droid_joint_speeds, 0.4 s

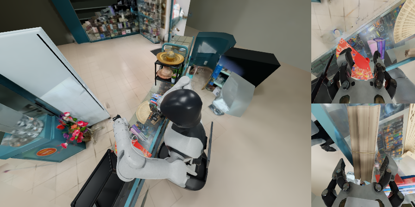R joints 47 -29 -49 -134 1 -3 61, 280 -200 36, 6 15 -99, 93 -36 0, 109. L joints 128 71 -129 -89 -51 7 -44, 512 105 158, 30 -18 -94, -50 -86 1, 60. Camera 84 307 1041, 25 -54 -80, -91 -41 -1

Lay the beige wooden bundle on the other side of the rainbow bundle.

[-0.08, -0.02, -0.02, 0.02, -0.07, 0.03, -0.06, 0.09, 0.00, 0.00, 0.00, 0.00, 0.00, 0.00, 0.00, 0.50]
